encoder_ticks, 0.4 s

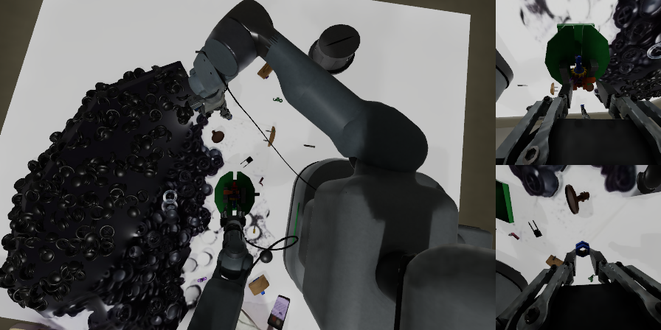R joints 33 60 -146 70 109 -25 -30, 383 -416 151, -22 4 -97, 52 -84 -15, 26. L joints -27 -62 110 -118 103 -17 22, 298 -26 228, 16 -46 -87, 98 17 9, 42. Camera 246 -89 1187, 2 -12 -99, -99 -16 0
2421,2734,390,2843,3293,1768,1702,26,1744,1346,3299,709,3217,1856,2296,42

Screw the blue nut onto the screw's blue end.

2487,2736,396,2927,3293,1770,1706,0,1727,1410,3334,696,3293,1929,2251,42
